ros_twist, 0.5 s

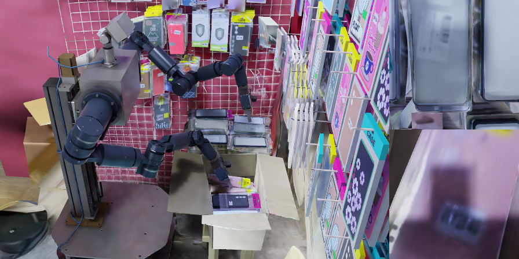R 506 24 687, 47 12 -87, 26 -96 0, 92. L 592 273 905, 26 0 -97, 3 -100 1, 92. Camera 493 -1502 2016, -8 82 -56, 100 10 0

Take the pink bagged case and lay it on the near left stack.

right_twist: {linear: {x: -0.001, y: 0.005, z: 0.005}, angular: {x: 0.01, y: -0.01, z: 0.02}}
right_gripper: {position: 0.050}
left_twist: {linear: {x: 0.000, y: 0.000, z: 0.000}, angular: {x: 0.00, y: 0.00, z: 0.00}}
left_gripper: {position: 0.092}
